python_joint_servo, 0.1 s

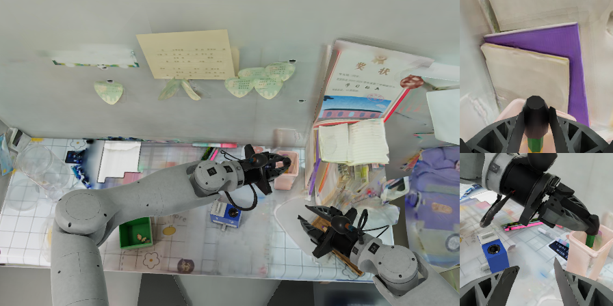R joints -32 15 -2 -129 64 -4 17, 349 -200 238, 59 66 -46, 74 -67 0, 36. L joints 16 -68 18 -78 -76 -4 -3, 512 -162 177, 40 -84 -38, -91 -42 -3, 23. Camera 66 -32 1227, 41 2 -91, 4 -100 -1
right.servo_j([-0.559, 0.256, -0.029, -2.246, 1.110, -0.073, 0.301])
right.gripper.move(0.036)
left.servo_j([0.278, -1.190, 0.317, -1.367, -1.331, -0.078, -0.044])
left.gripper.move(0.023)

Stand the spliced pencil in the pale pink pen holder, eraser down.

left.servo_j([0.301, -1.183, 0.322, -1.361, -1.298, -0.131, -0.037])
left.gripper.move(0.008)
